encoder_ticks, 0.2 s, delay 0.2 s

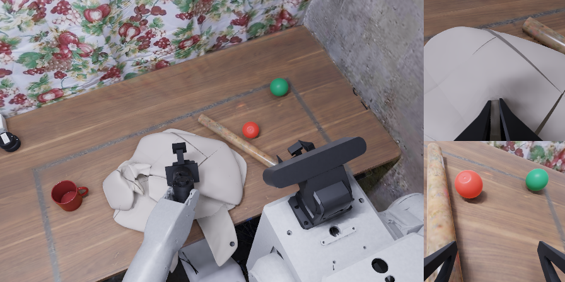R joints 30 -14 2 125 5 -28 -2, 451 -247 77, 92 -1 -38, 10 -95 28, 89. L joints 9 42 -37 -119 64 40 -41, 540 121 107, 74 -22 -64, -28 -96 1, 9. Camera -73 281 1308, 47 -21 -86, -40 -91 0
2391,1893,2069,3467,2102,1734,2023,89,2154,2522,1629,690,2774,2505,1586,9

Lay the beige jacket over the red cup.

2391,1893,2069,3467,2102,1734,2023,89,2152,2536,1653,669,2798,2523,1581,0
